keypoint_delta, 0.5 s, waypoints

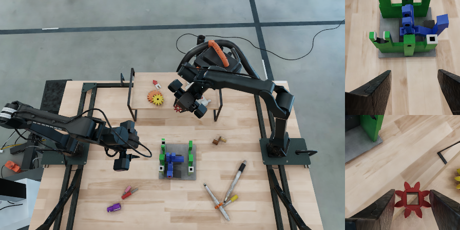R 9 865 446, -54 83 -17, -71 -34 62, 36. L -156 852 251, 57 82 -2, -5 1 -100, 49. Camera 1042, -2 90 43, 100 2 0

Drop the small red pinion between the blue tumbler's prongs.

R489516373483502561491488507 L500500500500500495501500504
